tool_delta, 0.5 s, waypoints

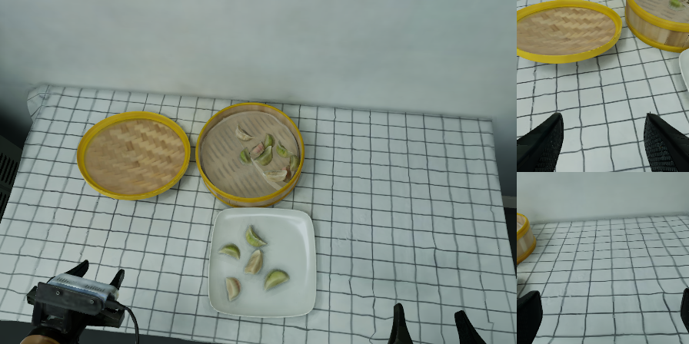R 289 618 -14, 7 26 96, 99 6 -9, 99. L -271 583 52, 11 64 76, 96 12 -25, 55. Camera 773, -1 93 38, 100 1 0

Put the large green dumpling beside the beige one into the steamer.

L568630539459458545499
